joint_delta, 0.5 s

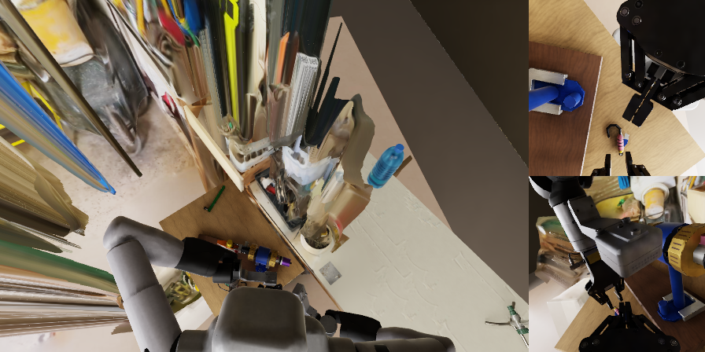R joints 8 57 -85 -112 38 -32 -6, 201 25 44, 46 88 -13, 82 -47 -33, 0. L joints -95 33 135 -127 -82 53 13, 214 123 -15, -1 1 -100, -100 -1 1, 22. Camera 37 12 1202, 47 2 -88, 5 -100 1

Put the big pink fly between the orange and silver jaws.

L541509502510532497515499
